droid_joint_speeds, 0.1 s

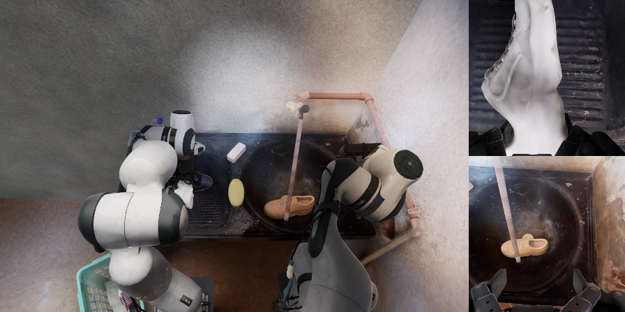R joints -36 -66 6 -159 19 112 -37, 296 -355 260, 38 0 -93, 0 -100 0, 89. L joints -31 0 25 -131 2 105 -5, 379 226 64, -44 8 -89, -4 -100 -7, 67. Camera -132 36 1102, 55 -2 -84, -5 -100 -1

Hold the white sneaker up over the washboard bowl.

[0.00, 0.00, 0.00, 0.00, 0.00, 0.00, 0.00, 0.00, -0.10, -0.19, -0.13, -0.22, 0.65, 0.05, -0.11, 0.69]
